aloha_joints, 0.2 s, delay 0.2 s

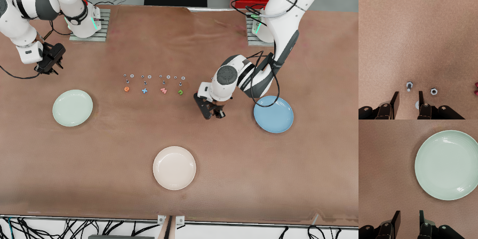R joints 6 -23 -7 -160 -5 139 -59, 361 -530 174, 0 1 -100, 88 -47 0, 32. L joints -17 31 -16 -115 15 142 18, 499 193 49, 0 0 -100, -89 -46 0, 33. Camera 870 25 1033, -31 0 -95, -2 100 1
[-0.295, 0.534, -0.286, -2.006, 0.265, 2.483, 0.311, 0.37, 0.106, -0.404, -0.126, -2.801, -0.079, 2.418, -1.036, 0.36]

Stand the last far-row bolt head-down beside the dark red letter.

[-0.298, 0.549, -0.283, -1.995, 0.271, 2.487, 0.307, 0.36, 0.106, -0.404, -0.126, -2.801, -0.079, 2.418, -1.036, 0.36]
